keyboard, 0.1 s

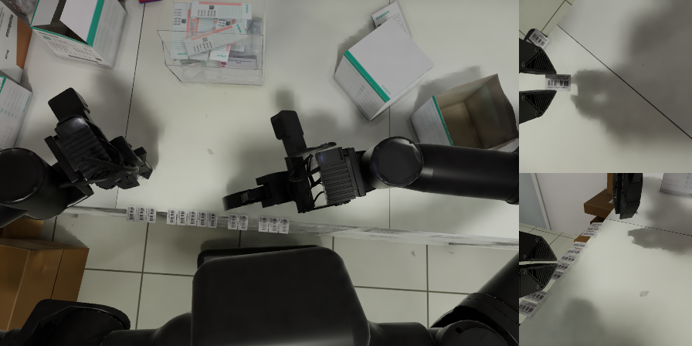R -61 770 78, -73 67 -13, 64 73 21, 2. L -251 783 135, 0 100 0, 82 0 58, 19. Camera 849, 0 98 18, 100 0 0

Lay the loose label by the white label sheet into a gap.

L> d3 f2 s2 e2 x4
